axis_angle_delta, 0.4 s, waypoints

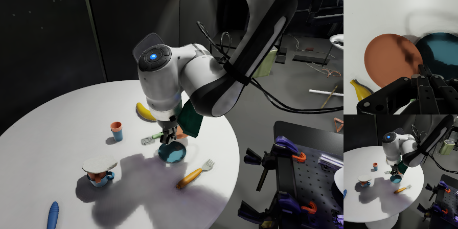R 550 -14 63, 0 -34 -94, 1 94 -34, 3. Camera 390 455 533, 27 -75 -60, -94 -33 0

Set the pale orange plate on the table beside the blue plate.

position: 0.1 -4.4 -1.5; rotation: 0.34 0.06 0.94 1.3; gripper: 0.0
